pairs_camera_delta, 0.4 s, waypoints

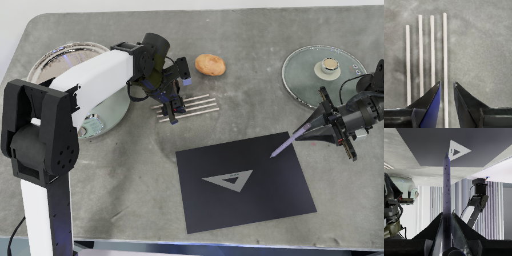R 226 15 645, -86 37 35, 16 85 -51, 9. L -26 -53 811, 46 37 81, 21 84 -50, 14. Camera 720, -7 -49 -87

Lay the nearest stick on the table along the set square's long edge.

R: position x=+0 y=+0 z=+0 grip=-9 | L: position x=+11 y=+15 z=+28 rotation rx=-0.1 ry=+0.2 rz=+0.1 grip=+1
